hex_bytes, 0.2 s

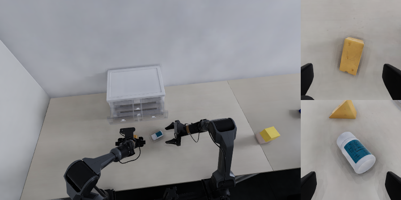R 82 1005 428, -86 52 0, 4 7 100, 88. L -134 959 376, -5 86 51, 100 2 6, 88. Camera 1043, -2 82 57, 100 2 0

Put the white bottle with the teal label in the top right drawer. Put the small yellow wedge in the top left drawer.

7F87F67F88077F58171AE8008008008008008001AB
